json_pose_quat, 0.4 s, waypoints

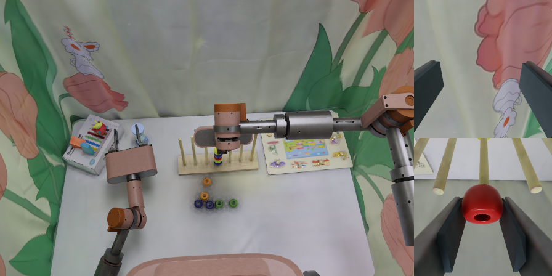R 504 -38 249, 57 2 -82, -2 100 1, 27. L 557 253 175, 98 18 0, -18 98 0, 59. Camera -8 -2 1171, 47 0 -88, -4 -100 -2
{"right": {"position": [0.504, -0.038, 0.249], "rotation": [0.301, -0.009, 0.954, 0.008], "gripper": 0.027}, "left": {"position": [0.557, 0.253, 0.175], "rotation": [0.704, -0.063, 0.704, 0.064], "gripper": 0.059}}

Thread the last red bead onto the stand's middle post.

{"right": {"position": [0.507, -0.037, 0.242], "rotation": [0.299, -0.012, 0.954, 0.008], "gripper": 0.000}, "left": {"position": [0.557, 0.251, 0.173], "rotation": [0.703, -0.063, 0.705, 0.065], "gripper": 0.060}}
